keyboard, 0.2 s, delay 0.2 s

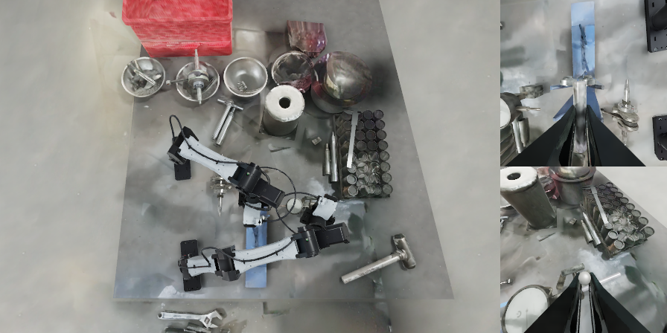R 243 1048 81, 26 69 67, 94 -1 -35, 14. L 19 1054 75, 8 95 -31, -100 9 2, 17. Camera 1280, 0 98 21, 100 0 0

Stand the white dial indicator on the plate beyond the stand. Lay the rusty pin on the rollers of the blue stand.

R> x14 L> x14
